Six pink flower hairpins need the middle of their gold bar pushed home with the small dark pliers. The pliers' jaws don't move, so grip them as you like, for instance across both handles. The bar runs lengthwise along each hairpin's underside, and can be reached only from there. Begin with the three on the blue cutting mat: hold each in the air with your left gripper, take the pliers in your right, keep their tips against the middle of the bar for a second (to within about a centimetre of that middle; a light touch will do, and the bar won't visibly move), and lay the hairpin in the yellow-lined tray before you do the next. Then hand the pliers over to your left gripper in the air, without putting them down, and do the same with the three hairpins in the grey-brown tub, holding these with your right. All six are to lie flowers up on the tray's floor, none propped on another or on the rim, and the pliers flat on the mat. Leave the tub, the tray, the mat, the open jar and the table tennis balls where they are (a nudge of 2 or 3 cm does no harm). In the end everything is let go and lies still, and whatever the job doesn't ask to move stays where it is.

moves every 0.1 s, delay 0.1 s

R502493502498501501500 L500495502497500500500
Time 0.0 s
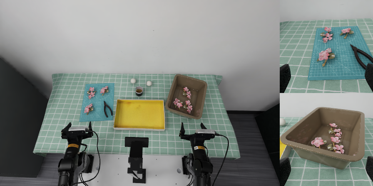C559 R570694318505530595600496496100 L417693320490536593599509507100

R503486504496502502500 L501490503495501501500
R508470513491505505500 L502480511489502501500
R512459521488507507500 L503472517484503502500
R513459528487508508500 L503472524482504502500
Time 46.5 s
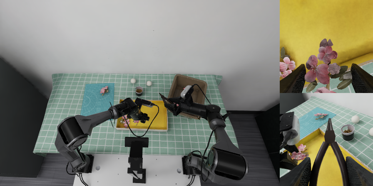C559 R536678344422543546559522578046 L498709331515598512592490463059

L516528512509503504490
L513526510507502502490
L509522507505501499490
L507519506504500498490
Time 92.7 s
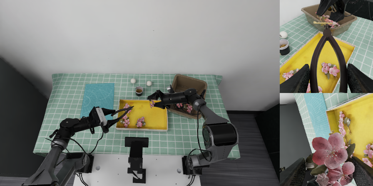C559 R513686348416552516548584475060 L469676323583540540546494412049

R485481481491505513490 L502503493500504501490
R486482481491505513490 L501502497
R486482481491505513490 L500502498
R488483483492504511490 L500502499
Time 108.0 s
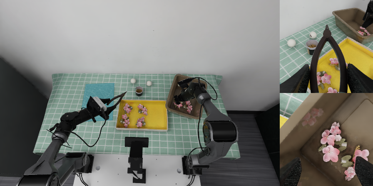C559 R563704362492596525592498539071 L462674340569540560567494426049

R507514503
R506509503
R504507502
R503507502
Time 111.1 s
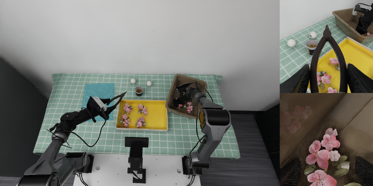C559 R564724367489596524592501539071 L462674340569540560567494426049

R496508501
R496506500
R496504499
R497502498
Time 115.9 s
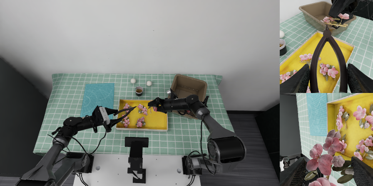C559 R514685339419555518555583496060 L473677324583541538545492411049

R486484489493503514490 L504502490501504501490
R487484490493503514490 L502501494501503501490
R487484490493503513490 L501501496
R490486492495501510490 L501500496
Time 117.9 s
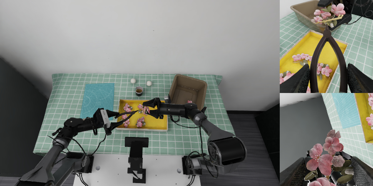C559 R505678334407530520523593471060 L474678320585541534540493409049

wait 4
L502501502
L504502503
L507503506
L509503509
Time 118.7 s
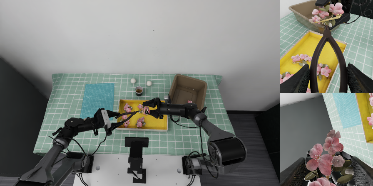C559 R505677334407529520523593472060 L475678320585541533539494408049

L507502509
L507503509499497499490
L507502508498497499490
L507502507
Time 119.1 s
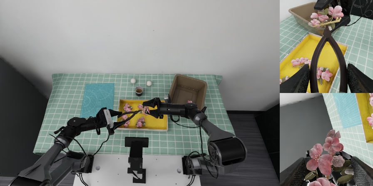C559 R505677334407530520523593472060 L478677321585541534539496408049

L506501506
L506501506
L505501505
L505501504
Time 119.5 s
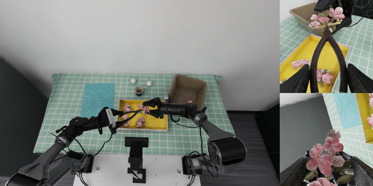C559 R505677334407530521523593472060 L480677322584541535540497408049

L504500503
R499500498 L504499502
R499500498 L503499502
R499500498 L503499501
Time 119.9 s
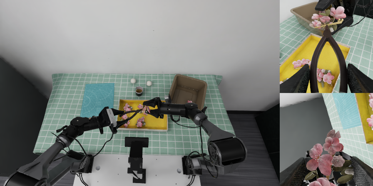C559 R505677335407530521523593472060 L480678322584541536541497409049

R499500498 L503499501
R499500498 L503499501
R499500498 L503498500
R498500498 L502498500
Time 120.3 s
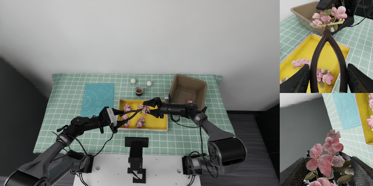C559 R505677335407530521523593472060 L480678323584541536541495409049

R498500498 L502498499
R498500498 L501498499
R498500498 L501498499
R498500498 L501498499
R498500498 L501498499
R499500498 L501498499
R499500498
R499500498
R499500498
R499500498
R499500498
R499500498
R499500498
R499500498
R499500498
R499500499 L497500499
R500500500500500500490 L494501499
R500500501 L485503499
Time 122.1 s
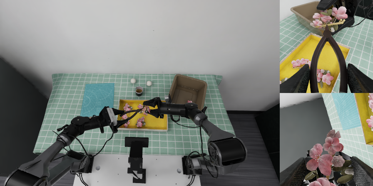C559 R505677335407530521524593472060 L480678323584541535541493409049

R500500501 L477507499500499501490
R502501503 L473508503500495503490
R505502507500503499490 L471510507500490505490
R505504505500503497490 L471508512499485505490
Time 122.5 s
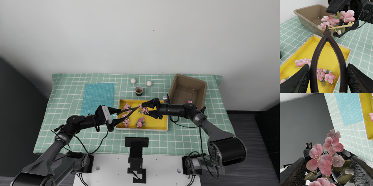C559 R503677332406529518523593473060 L475677325584539537543492410049

R504506501499501495490 L473504517498480504490
R503510491498497490490 L473502519498478504490
R502513483497494486490 L472501520499478504490
R504517479497493481490 L477501516500482503490
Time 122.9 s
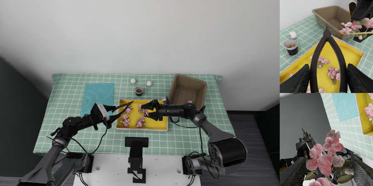C559 R503678328407534512529591472060 L469675330577540550558492419049

R507519479497493479490 L481502512500486503490
R511521484498495477490 L485504508500491503490
R514522488500497476490 L488504505500493503490
R517523494501499476490 L490505503501495504490
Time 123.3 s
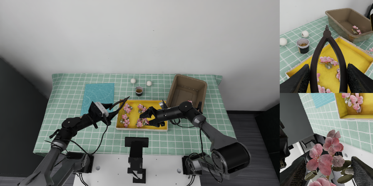C559 R503683318416554496553581473060 L466674333571540558566491425049

R519523499502501476490 L490506503501495504490
R521523505504502476490 L490506503501496504490
R522523510505504476490 L490506503501496504490
R522522516507505476490 L491506502500496503490
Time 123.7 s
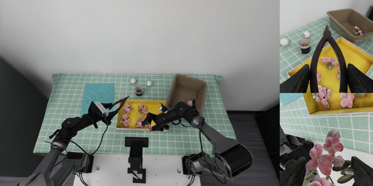C559 R509691312434574490574563476060 L466673333570540559567492426049

R522521520508506476490 L494506501500497503490
R521522524509506477490 L496505500
R521523527509507477490 L498504500
R519524531510507478490 L500502499
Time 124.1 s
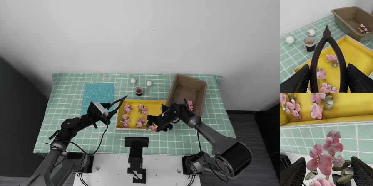C559 R516697314457590494589541478060 L464675334567541562569494428049

R517523534512507478490
R514521538513506480490
R512520539514505480490
R508520541516504482490
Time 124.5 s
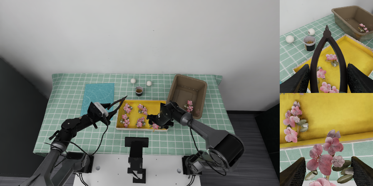C559 R522705320483598503596517478060 L464675334567542562569494428049

R504520541517503483490
R500526537516503487490
R498529531514502492490
R497523523510501497490
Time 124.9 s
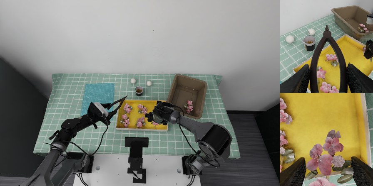C559 R524713331506598518598498478060 L464675334567542562569494428049

R498522514506501500490
R499522509503501501490
R499523506
R499520505
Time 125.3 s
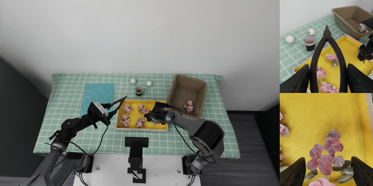C559 R524719333508597522597497478060 L464675334567542562569494428049

R499516505
R499513505
R499513505
R500513504
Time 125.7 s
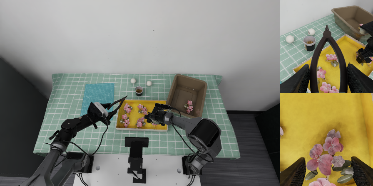C559 R524722332509597522597497477060 L464675334567542562569494428049

R500513504
R500512504
R499510504
R499508504
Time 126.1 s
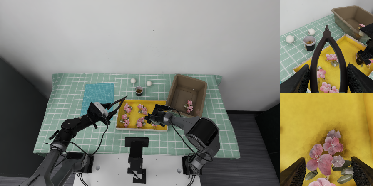C559 R525725332509597522597497478060 L464675334567542562569494428049

R499506504
R499506504
R499505504
R499505504502500502514
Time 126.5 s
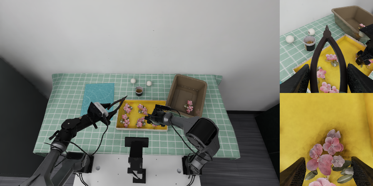C559 R525726332508597523597497477059 L464675334567542562569494428049

R499504503501500501513
R500502503501500501509
hold
hold
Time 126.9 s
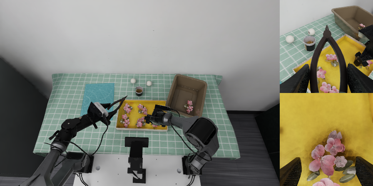C559 R524727333507597524598498478071 L464675334567542562569494428049

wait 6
R500498499
R500496499
R501489498
R501482498
R503467501
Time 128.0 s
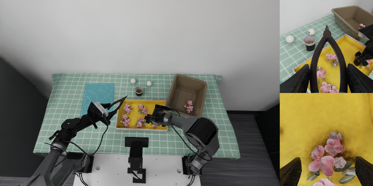C559 R524726333507597524598499478071 L464675334567542562569494428049

R504455505
R511447516502498501500
R518445525504496501500
R529449533505494500500
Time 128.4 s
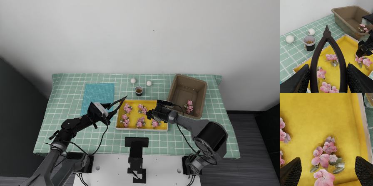C559 R527713336506596526598500479071 L464675334567542562569494428049

R535453536505492498500
R537464532503492497500
R536473526501492496500
R534479522499493496500
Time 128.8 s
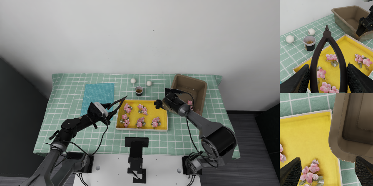C559 R539701348506595531599498485071 L464675334567542562569494428049

R522485514499495497500
R523492513497495496500
R528499513495495495500
R535503516493494494500
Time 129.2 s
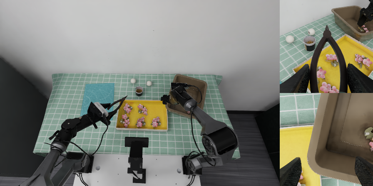C559 R549697354509595530599493491071 L464675334567542562569494428049

R524502511494495496500
R524506509492495497500
R527512508490495497500
R533516509488494496500
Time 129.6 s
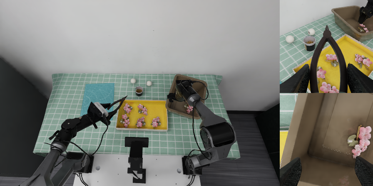C559 R559699358513596523599488496071 L464675334567542562569494428049

R523512506491495497500
R519511504492496499500
R518512502492496500500
R518512502492496500500
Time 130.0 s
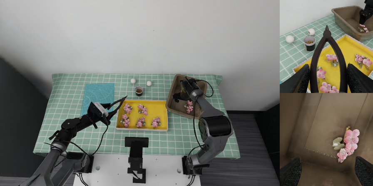C559 R568705360516598513599484502071 L464675334567542562569494428049

R515511502493497500500
R511508502494498500500
R508505502495498500500
R506503501496498500500
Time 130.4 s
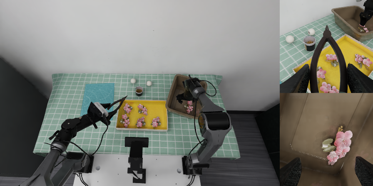C559 R574709360516598506598483507071 L464675334567542562569494428049

R505503500497498501500
R505503500497499501500
R505503500497499501500
R504503501497499501500
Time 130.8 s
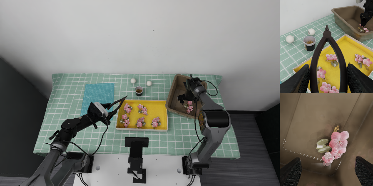C559 R577711360516599503598483509071 L464675334567542562569494428049

R503501501497499501500
hold
R499498500
R498498500
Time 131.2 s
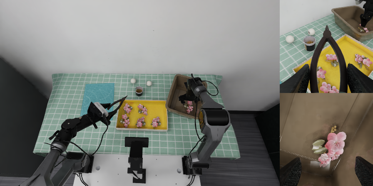C559 R578713361516599501598484510071 L464675334567542562569494428049

R497498500
R498498500
hold
hold
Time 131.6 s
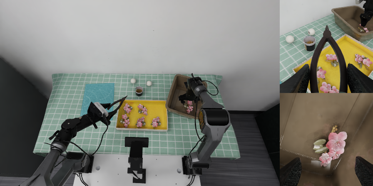C559 R578712361516599501598485510071 L464675334567542562569494428049

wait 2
R500500500501502500500
R500501499502505500500
R500501499505511500500
R501501497508516499500
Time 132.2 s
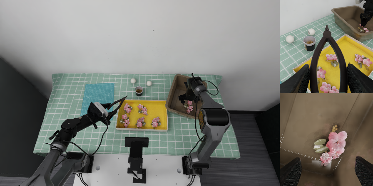C559 R578712360515599500599485507071 L464675334567542562569494428049

R501501497510519499500
R502499499512520499500
R503501501512519499500
R503505501512517499500
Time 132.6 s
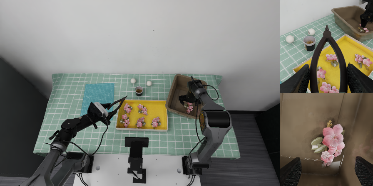C559 R579714358517599503598484485071 L464675334567542562569494428049

R503510503509512499500
R503513504507508499500
R502514505505503499500
R503517504503501499500
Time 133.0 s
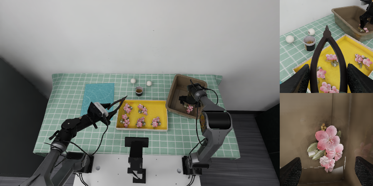C559 R580717358519598509594485470071 L464675334567542562569494428049

R502514503
R502513503
R502511502
R502512502
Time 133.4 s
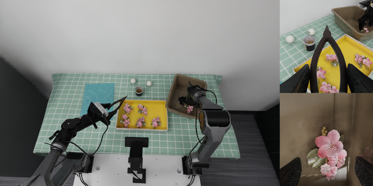C559 R580721359519598510594484470071 L464675334567542562569494428049

R503511502
R503510502
R503509501
R503510501
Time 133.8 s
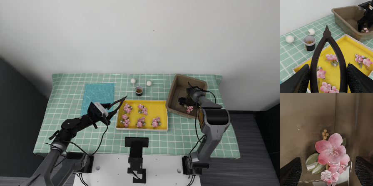C559 R581724359519598510594484470071 L464675334567542562569494428049

R502508501
R502505501
R502503500
R502502500
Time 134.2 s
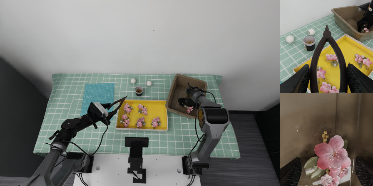C559 R581726360519598510594484470071 L464675334567542562569494428049

R501502500
R501502500
hold
hold
hold
